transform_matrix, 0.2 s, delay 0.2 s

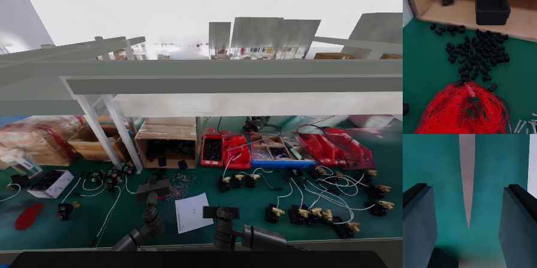R 375 -87 41, 42 -1 -91, 2 100 0, 32. L 522 255 94, 84 23 -50, 27 -96 0, 82. Base. Camera 71 -2 787, 78 0 -62, 0 -100 0
right matrix: -0.908 0.021 0.418 0.375 0.020 1.000 -0.007 -0.087 -0.418 0.002 -0.908 0.041; gripper: 0.032
left matrix: 0.479 0.265 0.837 0.522 0.131 -0.964 0.230 0.255 0.868 0.000 -0.496 0.094; gripper: 0.082
base: 0.000 0.000 0.000

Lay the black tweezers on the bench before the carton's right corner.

right matrix: -0.910 0.025 0.414 0.367 0.024 1.000 -0.007 -0.086 -0.414 0.003 -0.910 0.028; gripper: 0.031
left matrix: 0.479 0.265 0.837 0.522 0.131 -0.964 0.231 0.255 0.868 0.000 -0.496 0.094
